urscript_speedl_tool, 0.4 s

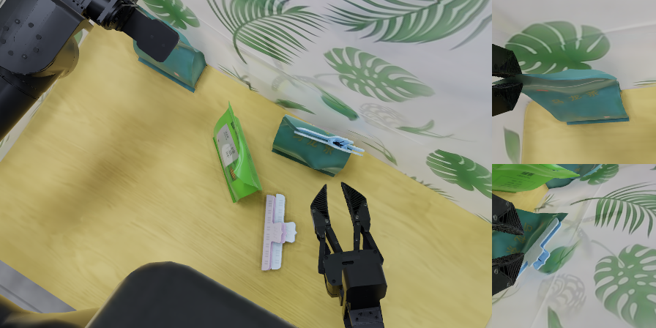R 143 751 90, -8 40 91, 99 -9 12, 24. L -207 772 428, 0 90 44, -61 35 -71, 2. Camera 987, 0 98 17, 100 0 0

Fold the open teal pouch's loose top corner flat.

speedl(in_tool([0.058, -0.068, 0.083, 0.28, 0.14, -0.25]), a=5) # right
rq_move(191) # right
speedl(in_tool([0.017, -0.008, -0.048, 0.00, -0.01, 0.00]), a=5) # left
rq_move(255) # left
